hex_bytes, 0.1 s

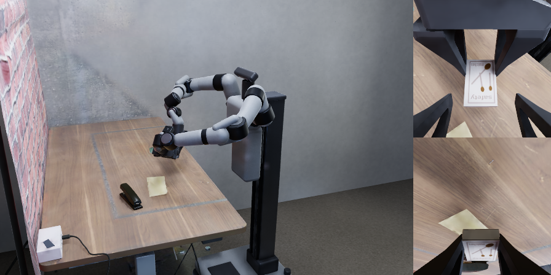R -151 714 1750, -12 94 -32, 93 -1 -38, 33. L -165 710 1707, 31 63 71, 93 -2 -38, 66. Base. Camera 819, 0 34 94, 100 0 0

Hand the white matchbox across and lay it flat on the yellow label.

800800800800800800BED81A7ED81781480281045C800800800
